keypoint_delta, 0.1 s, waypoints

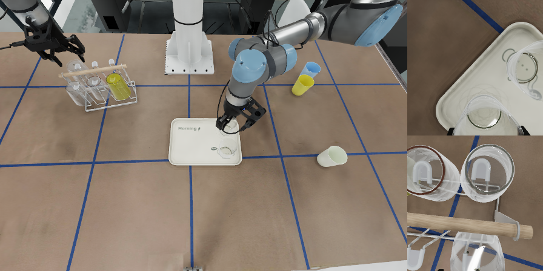R -511 536 557, 0 100 0, -94 0 -33, 83. L 128 612 336, -1 100 0, -71 0 -71, 72. Camera 704, 4 91 41, 100 -5 0

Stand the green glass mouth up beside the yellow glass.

R500509501497500497506501499 L499510500529500528471499472
